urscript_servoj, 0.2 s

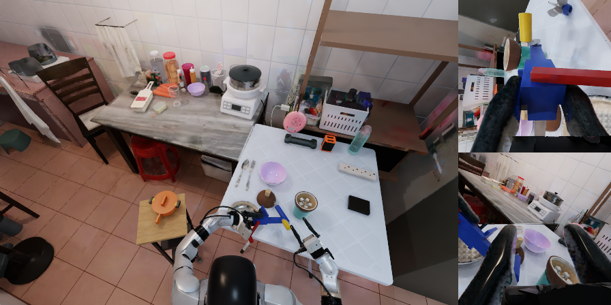R joints 31 -54 -29 -20 46 -16 33, 255 -243 248, 88 47 9, 40 -82 42, 44. L joints -51 23 -43 18 20 -28 -38, 303 -109 153, 15 -92 -35, -36 28 -89, 33. Camera -66 -7 1034, 65 4 -76, 4 -100 -2
servoj([0.5382, -0.9427, -0.5042, -0.3541, 0.7955, -0.2804, 0.5823]) # right
rq_move(100) # right
servoj([-0.8907, 0.3941, -0.7463, 0.3115, 0.3406, -0.4862, -0.6599]) # left
rq_move(140) # left

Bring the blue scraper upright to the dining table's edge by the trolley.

servoj([0.5372, -0.9427, -0.5026, -0.3532, 0.7955, -0.2804, 0.5823]) # right
rq_move(98) # right
servoj([-0.8433, 0.4090, -0.6638, 0.3943, 0.0747, -0.5733, -0.7286]) # left
rq_move(255) # left
